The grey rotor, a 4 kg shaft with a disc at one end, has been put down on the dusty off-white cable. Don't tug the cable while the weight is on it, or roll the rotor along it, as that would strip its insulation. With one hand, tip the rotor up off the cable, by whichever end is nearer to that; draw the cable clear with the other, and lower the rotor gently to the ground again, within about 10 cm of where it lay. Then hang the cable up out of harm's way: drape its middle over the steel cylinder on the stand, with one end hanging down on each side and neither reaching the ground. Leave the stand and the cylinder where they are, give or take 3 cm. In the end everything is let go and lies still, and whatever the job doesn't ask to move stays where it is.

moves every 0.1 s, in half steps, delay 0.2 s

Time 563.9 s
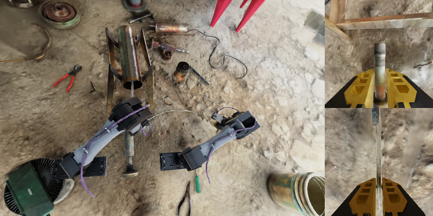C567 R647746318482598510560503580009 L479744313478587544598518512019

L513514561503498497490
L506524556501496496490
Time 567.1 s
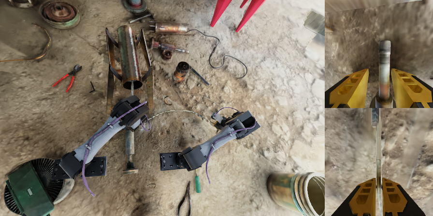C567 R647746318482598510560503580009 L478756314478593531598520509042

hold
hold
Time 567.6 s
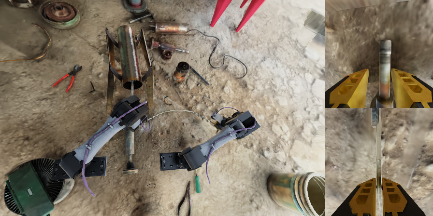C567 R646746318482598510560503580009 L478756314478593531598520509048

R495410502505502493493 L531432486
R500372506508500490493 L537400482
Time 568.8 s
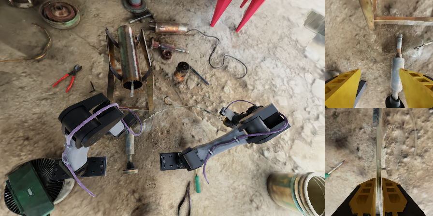C567 R635698312489598514560496580009 L463711299483594531598512516077

R410360494514494508493 L420368491516528485500
R400360494515494506493 L419372488520540493500
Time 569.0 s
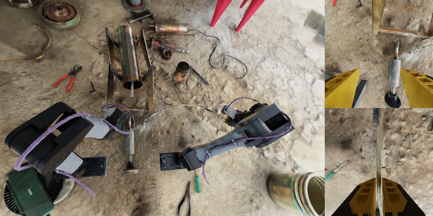C567 R631687311490598515559494580009 L457699301491592538598502520081

R395364494517492506493 L421376487520550497500
R390366496516490508493 L431380491520558499500
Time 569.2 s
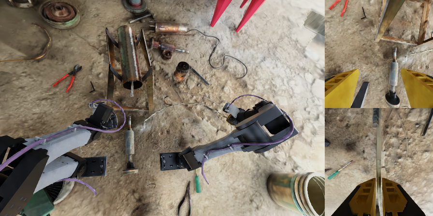C567 R627679310491598517559492580009 L451689302495590544598496520083

R388370496515490510493 L442378499522564498500
R384376494515490510493 L456360520530568494506
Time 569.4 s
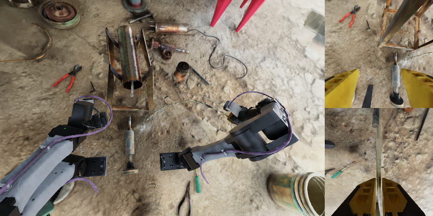C567 R619664309493597521556486581009 L439676302498585553599493515083

R378378494515490512493 L463350529539572493506
R371382496515490512493 L468342533546574492505
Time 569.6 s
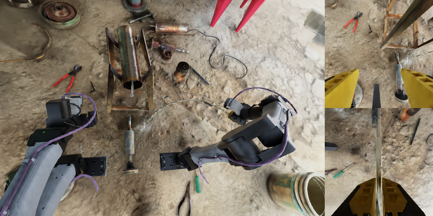C567 R612654309494597525554482582009 L431667302502583555599492508084

R370384498515492512493 L469340535550574491500
R373386503522486510493 L469340535550572491500
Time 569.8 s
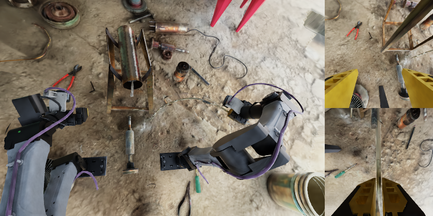C567 R606646308494596528551479583009 L425658304507580559600491501087

R376384506530482511493 L471336536555568491500
R372390509534478513493 L475338531557562492500
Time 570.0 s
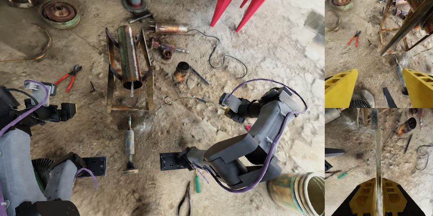C567 R594636307492595531547476585009 L417645307518574564598488486088

R369392512535474514493 L479346526555556491500
R365396517537472514493 L491370518549548491505
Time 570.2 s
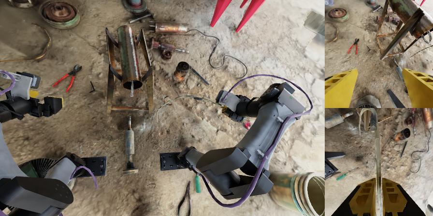C567 R586628307491593536542471586009 L410634310528568568595488473088

R364400519539472515493 L499388513542540490505
R364402519539472515493 L511416504533530491500
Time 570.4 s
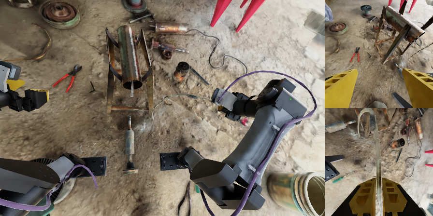C567 R576621307487590542535464586009 L405624313536561571592491461089

R368404520539474515493 L515432501529522492500
R378406522537478514493 L520452499522514493500
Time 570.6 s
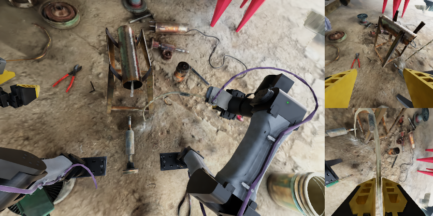C567 R566614308482586548527457586009 L403618315543556571588492452091

R388410524535480514493 L519462501517510494500
R407412531536486512493 L516468502517506496500
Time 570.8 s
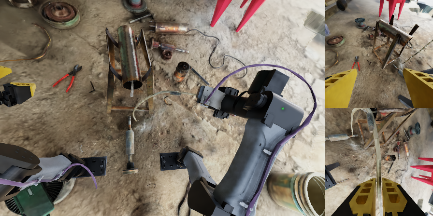C567 R554609308476582552520452585009 L403615315547553571585493448091

R422414536535490509493 L511470504517504496500
R439420537534496507493 L509472505514504497500
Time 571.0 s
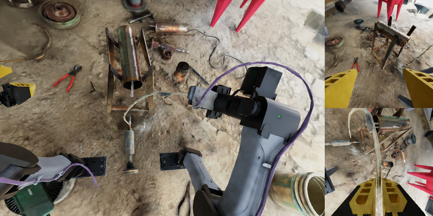C567 R547606307470579553515449585009 L403614314549552570584493447091

R447420538534500507493 L509472505514502497500
R460426538534502507493 L507476505512502496500
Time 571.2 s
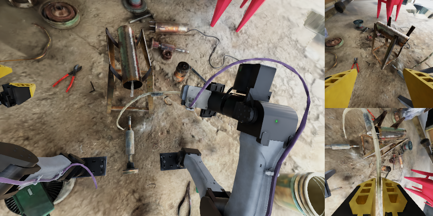C567 R537602307464576554509445583009 L404614314550551570584493446091

R467428537534504507493 L506484502510500497500
R478432536531506508493 L504488501507500498500
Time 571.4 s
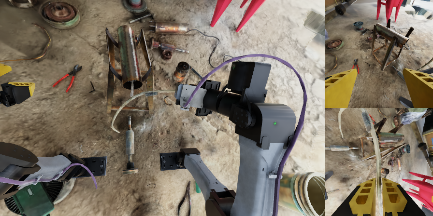C567 R533600307462575555506443582009 L404612314550549571583494445091

R483434534529506507493 L502494501
R492438533527506508493
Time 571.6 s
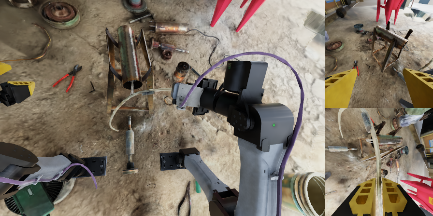C567 R531599308462574556505441581009 L405612315551547572583494445091

R492442531527506508493
R495446530525504507493
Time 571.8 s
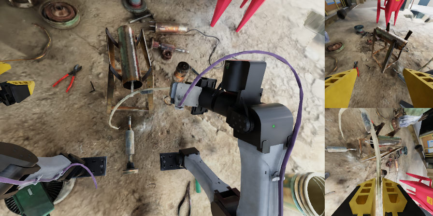C567 R530598308462573557505440580009 L405611315551546573583494445091

R493448529525504507493
R494448528523504507493
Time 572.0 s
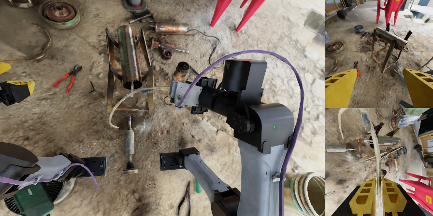C567 R529597308462572558506439579009 L405611315551546573583494445091

R494448528522504509493
R494452526522502509493
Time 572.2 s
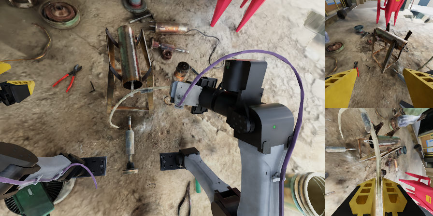C567 R530597308463572558506439579009 L405611315551546573583494445091

R493464523517500506493
R495478518511500504493
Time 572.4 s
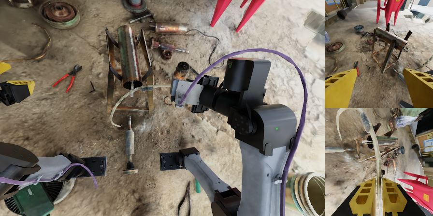C567 R529594309462569561507436577009 L405611315551546573583495445091

R496486509507500503493 L498504499
R498494506 L498504499
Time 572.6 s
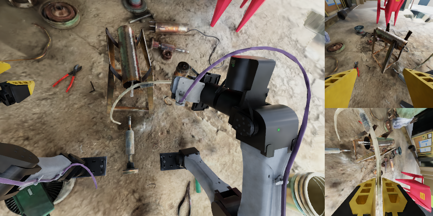C567 R529592311462566564509433574009 L405610315551546573583495445091

L498504499
L498504499
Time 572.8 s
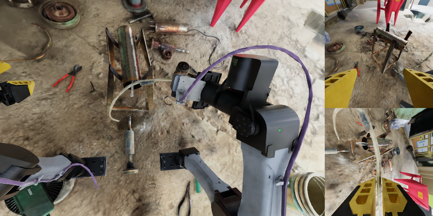C567 R529590312461565566509432572009 L405610315551546573583495445091

hold
R499504497
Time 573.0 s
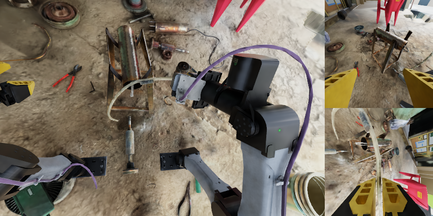C567 R529590312461564566509431572009 L405610315551546573583495445091

R499504497
hold
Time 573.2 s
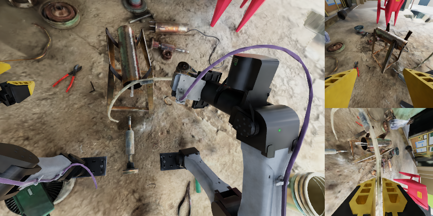C567 R529590312461564566509431572009 L405610315551546573583495445091

hold
hold
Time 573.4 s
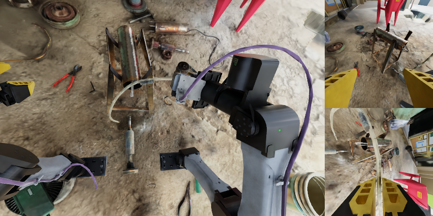C567 R529590312461564566509431572009 L405610315551546573583495445091

hold
hold
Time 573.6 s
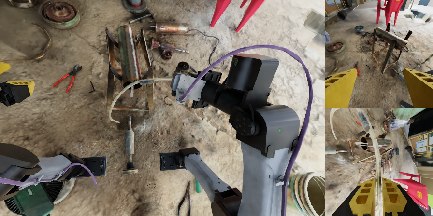C567 R529590312461564566509431572009 L405610315551546573583495445091

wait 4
R493504502
R488504504
R476506512499500502493
R470508523
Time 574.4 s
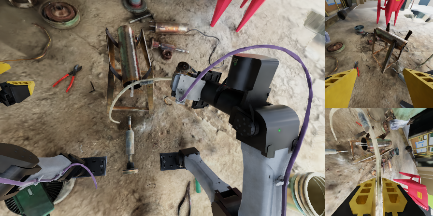C567 R528590312460564566509431572009 L405611315551546573583495445091

R458510537503506503493
R448512551505510504493
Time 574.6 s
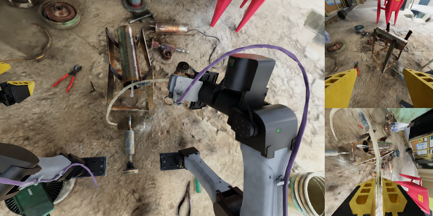C567 R525590311458564564507432573009 L405611315551546573583495445091

R435512563509512505493
R425510574510514506493
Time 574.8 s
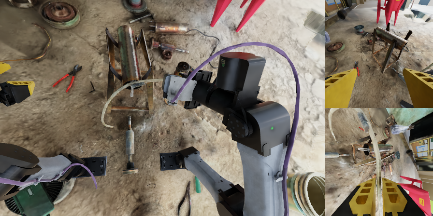C567 R522591311456564563507432573009 L405611315551546573583495445091

R421504583514516509493
R419500589515518510493
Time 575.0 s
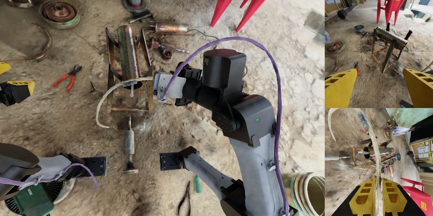C567 R514593314454564562506433574009 L405611315551546573583495445091

R424500599517518513493
R426498604518518513493
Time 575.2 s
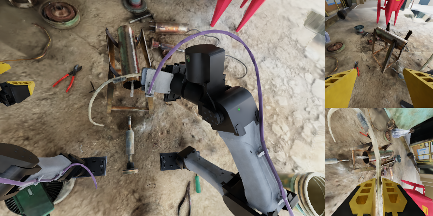C567 R506595319452563562506433574009 L405611315551546573583495445091

R436500617520518514493
R440500623520516514493
